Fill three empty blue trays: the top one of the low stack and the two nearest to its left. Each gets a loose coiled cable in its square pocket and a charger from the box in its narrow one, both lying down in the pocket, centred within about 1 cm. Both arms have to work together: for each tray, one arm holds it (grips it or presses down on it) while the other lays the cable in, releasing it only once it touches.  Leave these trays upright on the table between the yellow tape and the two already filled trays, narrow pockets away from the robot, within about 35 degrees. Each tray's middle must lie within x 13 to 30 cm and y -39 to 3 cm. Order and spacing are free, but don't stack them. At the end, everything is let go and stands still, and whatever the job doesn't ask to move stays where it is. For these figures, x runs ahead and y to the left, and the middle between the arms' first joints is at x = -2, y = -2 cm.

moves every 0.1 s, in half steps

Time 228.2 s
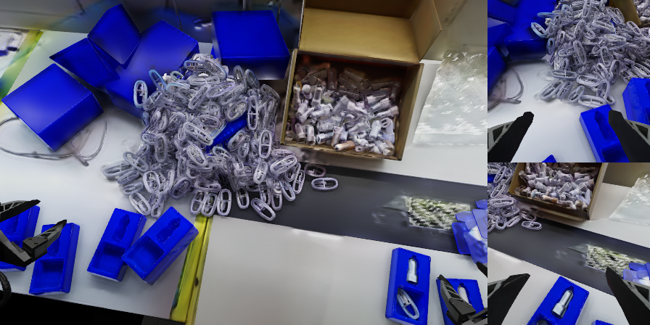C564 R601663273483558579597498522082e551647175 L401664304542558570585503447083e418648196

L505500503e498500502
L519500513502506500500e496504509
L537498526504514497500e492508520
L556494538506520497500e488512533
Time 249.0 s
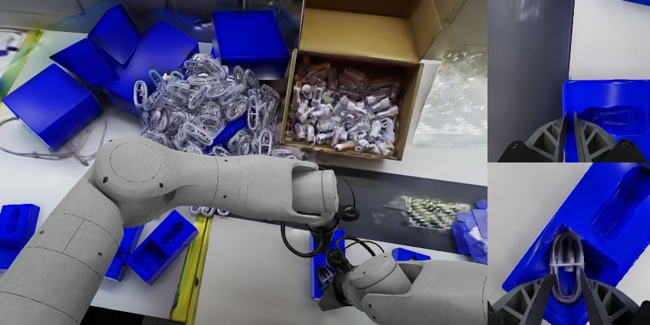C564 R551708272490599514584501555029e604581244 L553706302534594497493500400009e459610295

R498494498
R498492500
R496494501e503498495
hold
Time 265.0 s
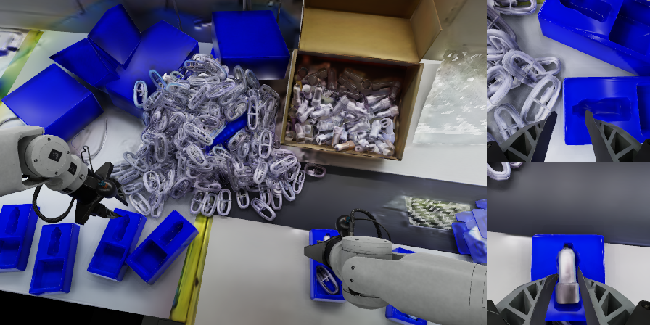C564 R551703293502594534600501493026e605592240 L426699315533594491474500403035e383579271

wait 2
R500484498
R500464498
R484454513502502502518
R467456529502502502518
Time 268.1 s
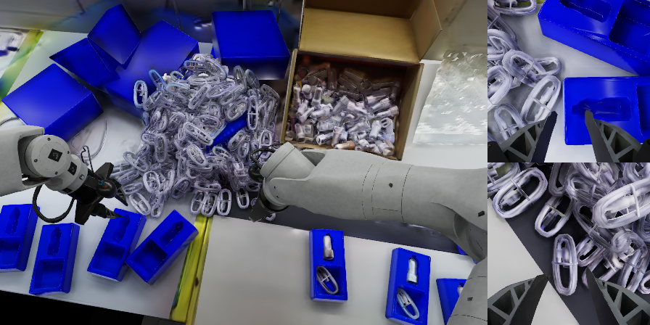C564 R513701318487599511570501572043e578592274 L426699315533594491474500403035e383579271

hold
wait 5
R503512495500496500494 L504508501
R506522491500492500494 L506514501
R510528486500492500500 L510518500
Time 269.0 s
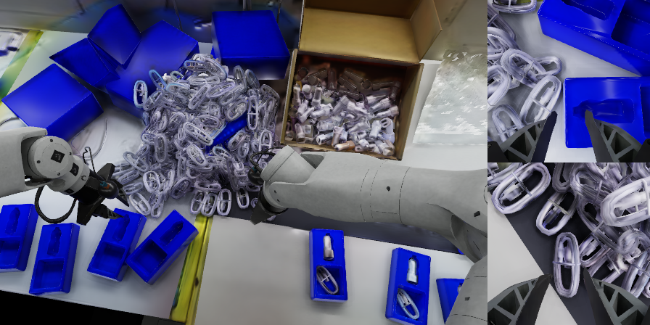C564 R513704317487598511567501574037e578593275 L426701315533594491474500403035e384579272

R508520490e491488508 L508512500
R505522495e484488511 L506514501
R503524504 L504520501
R502522502 L504520499
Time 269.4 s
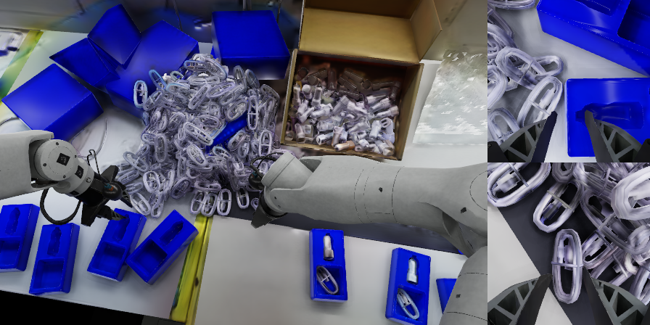C564 R513708317486598511566501575037e576593276 L427704315533594491474500403035e385581274

R502520498 L504516497
R502518498 L504512499
R504512497498498498480 L502506500500500500465
R504504497498498498480 L502502502500500500465
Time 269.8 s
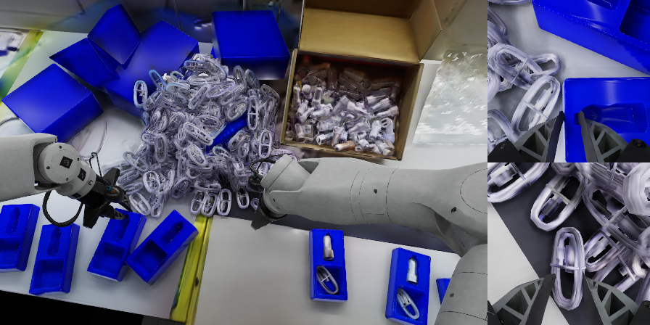C564 R513710316487599510566501575028e575594276 L427706315533594491474500403015e386582275

R502500500500500500489 L503500504500500500479
R502500500500500500489 L502500502500500500491
R502502500500500500489 L502500500500500500491
L502500500500500500491
R507454495 L502454500
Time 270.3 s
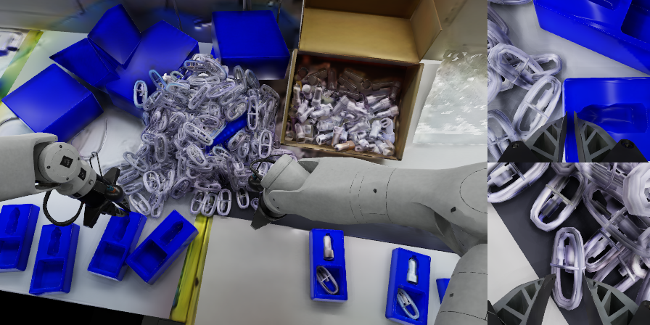C564 R514709316487599510566501575028e575593276 L427705314532594490474499403009e386581275

R512406490 L502406500
R510400486e530422478 L544402516
R507420474e525430479 L584420525
R515434463 L601428516
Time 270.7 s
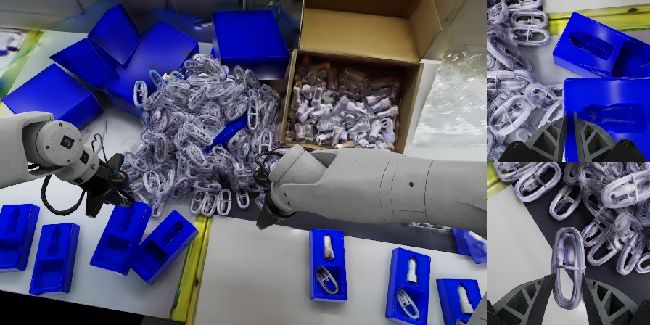C564 R516692311487599510566501575028e581580272 L438688316533594491475499403009e384574271

R514434465 L598430514
R511434463 L598432514
R510432466e518438466 L598434514
R505458481e505454481 L558460507
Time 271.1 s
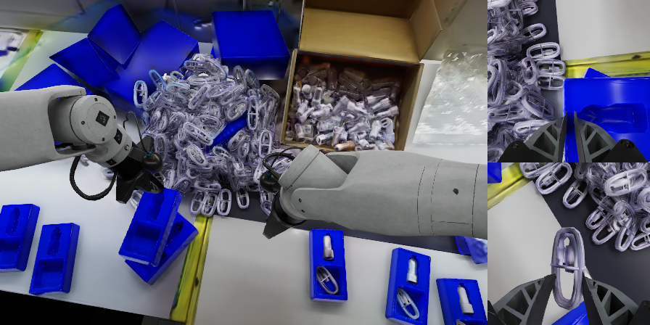C564 R519680304487599510566501575028e586571266 L456675319533594491475500403009e390568276

R504486497 L517486503
hold
hold
hold
R505512485502504500490e505504495
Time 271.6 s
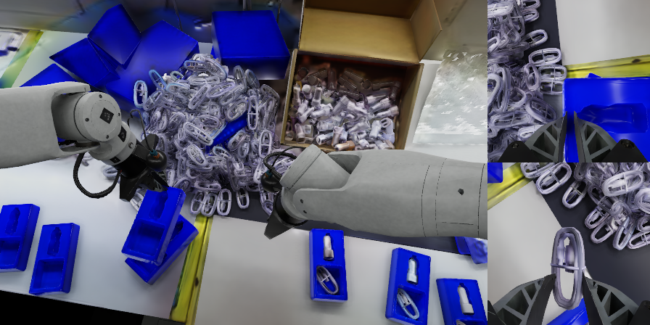C564 R519679304487599511566500575028e587570264 L458674319533594491474500403009e391568277

R517540450502512502490e518514486
R533568402500524502490e530526478
R542574366496532501490e537534471
R539556358492532500490e533532471
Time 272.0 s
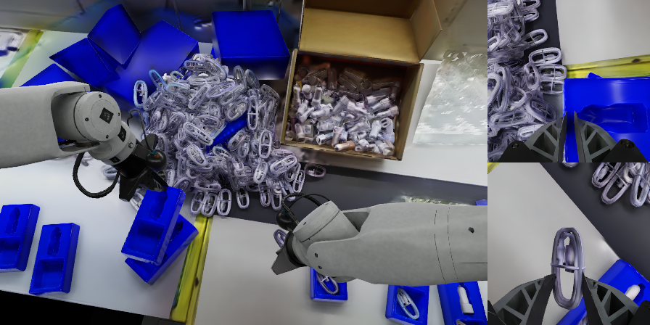C564 R526691286489598516579500561028e592574261 L457674319533594491474500403009e391568277

R525532396491522498490e523522479
R511512451496508499490e509510492
R502502487
hold
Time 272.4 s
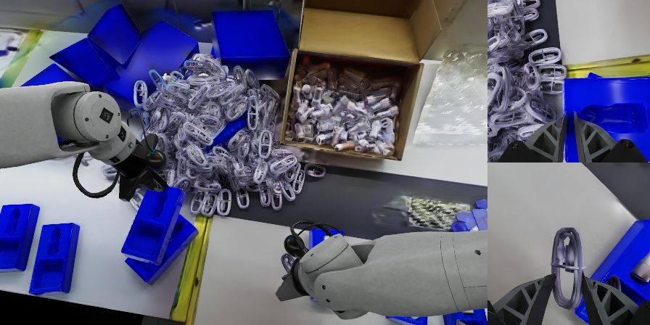C564 R528694276490599514583500555028e594576258 L457674319533594491474500403009e391568277

hold
hold
L509504504e505502507
L530516519504496501491e523506524
L565532535507492503491e548512548
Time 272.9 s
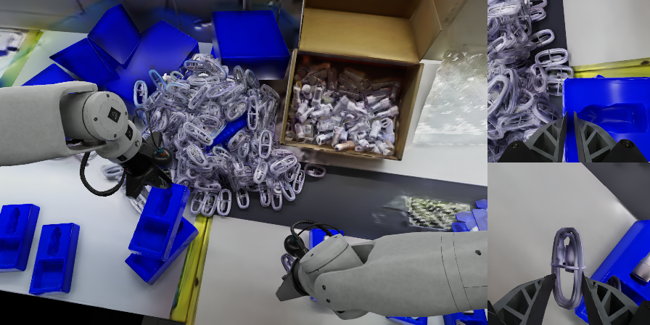C564 R528693276490599514583501555028e594576258 L461676322532595494477502403009e395569281

L600548536507490505491e574526570
L637566523507490503491e594546578
L666580495504492499491e610568577
L684586463500494498491e618588567
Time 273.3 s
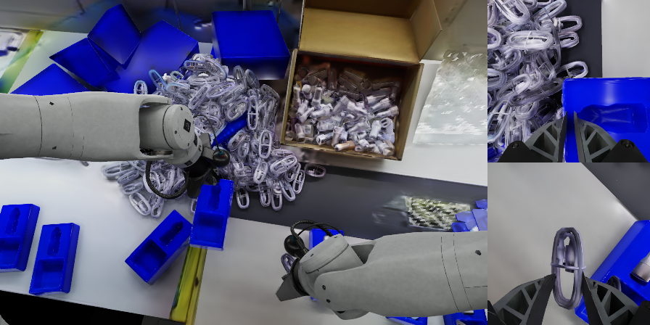C564 R528693276490599514583501555028e594576258 L489688328530595503486508401009e413578294

L690584430493494495491e621600549
L684574405489494494491e613602530
L657560395487494494491e600596512
L622540404489496494491e575576500
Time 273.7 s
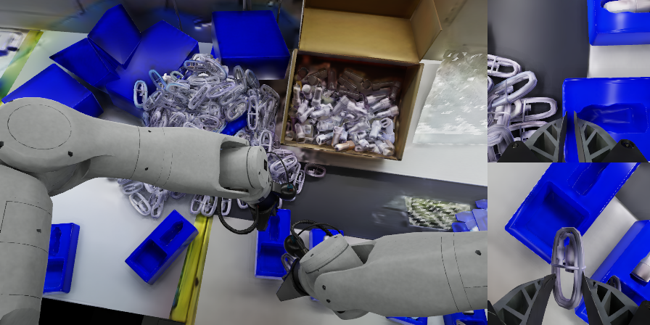C564 R528693276490599514583501555028e594576258 L523701312533594500492502400009e434596300

L575524435491498498491e546548497
L533510469e520522498
L509502494
hold
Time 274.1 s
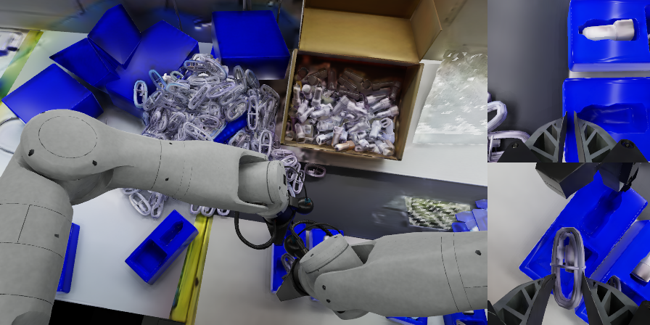C564 R528693276490599514583501555028e594576259 L529703306534594497492500400009e439601300

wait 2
R498512498 L502504500
R496524499 L500508500
R497530496 L500510498
R500528498500498498490 L500510498
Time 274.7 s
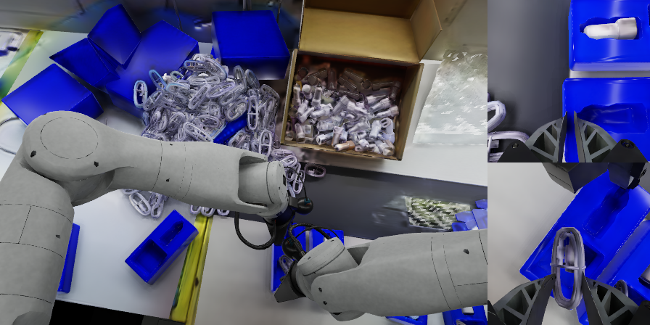C564 R527697276490599514583501556028e593579261 L529705306534594497493499400009e439602300

R500524498 L500510500
R500520498 L500508500
R500520498 L502506498
R500520500 L502504498e509492502
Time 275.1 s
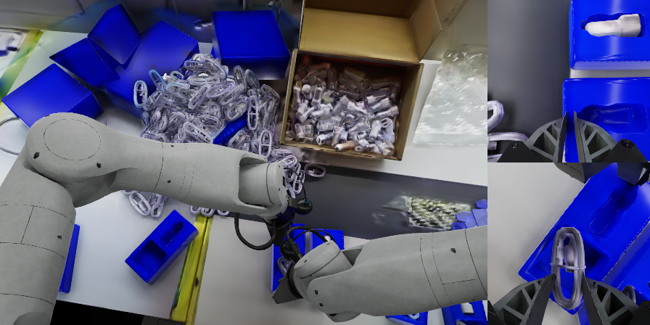C564 R527701275490599514583501556028e591582263 L529706306534594497493499400009e440602300

R502518500 Le507490503
R502516500
R502516500
R502514500
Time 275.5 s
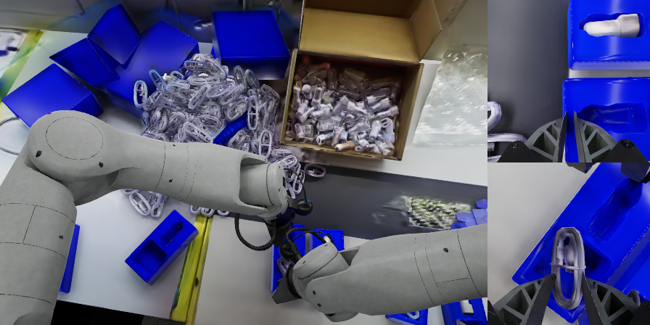C564 R527704276490599514583500556028e591584264 L529706306534594497493499400009e441601300

R502512498
R500512498
R500512498
R502512500
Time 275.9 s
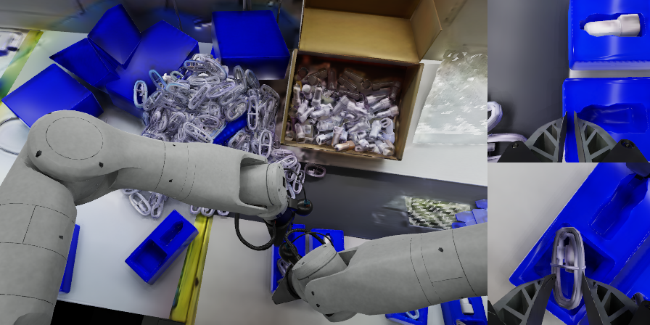C564 R527706275490599514583500556028e590585264 L529706306534594497493499400009e441601300

R500510500
R502510500
R500510500
R500510498
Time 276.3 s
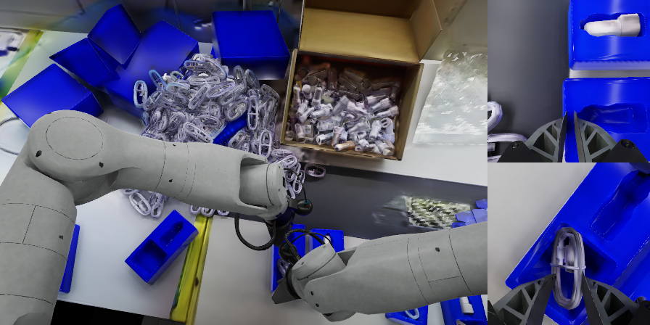C564 R527707275490599514583500556028e590586265 L529706306534594497493499400009e441601300

R500510498
R502510500
R502510500
R502512498
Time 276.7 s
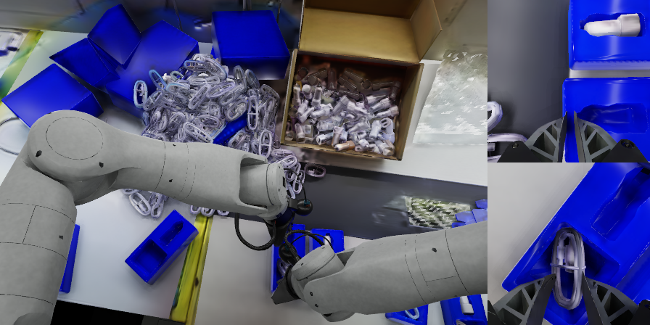C564 R527709276490599514583500556028e589587265 L529706306534594497493499400009e441601300

R500508498
R500504498
hold
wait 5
R502502500500498500514
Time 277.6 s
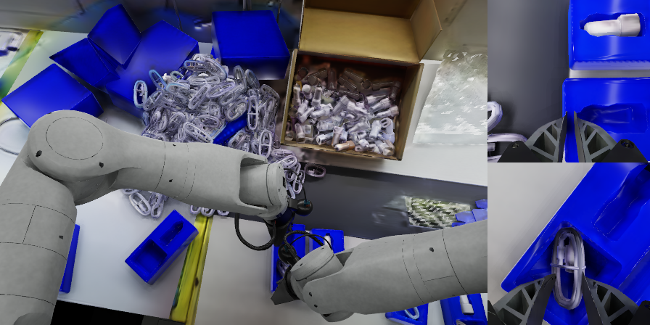C564 R527709275490599514583500556030e589588266 L529706306534594497493499400009e441601300

R502502500500498500508
hold
hold
hold
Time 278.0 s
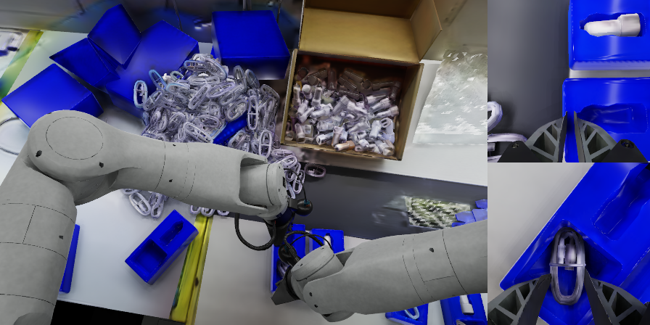C564 R527710275490599514582500557036e589587266 L529706306534594497493499400009e441601300

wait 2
R500494500 L500500500500500500528
R500488502 L500500500500500500528
R500478500 L500498500500500500520
R500474500
